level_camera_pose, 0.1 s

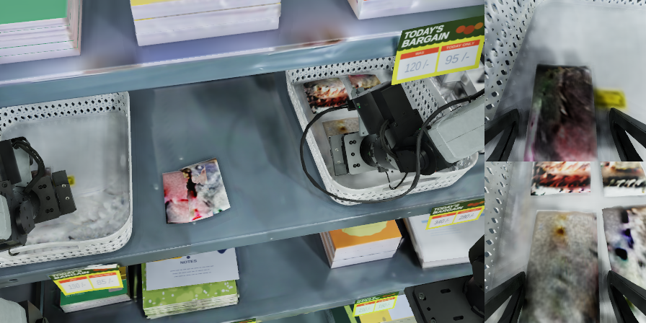R 206 677 558, -13 75 64, 98 -2 22, 86. L -352 678 455, -23 71 66, 95 0 32, 96. Camera 695, 0 79 62, 100 0 0
R552669389487575564598498522086 L412669364477571566595500532096

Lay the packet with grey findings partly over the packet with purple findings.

R551672388486578561597499524086 L413672361479573565595500531096
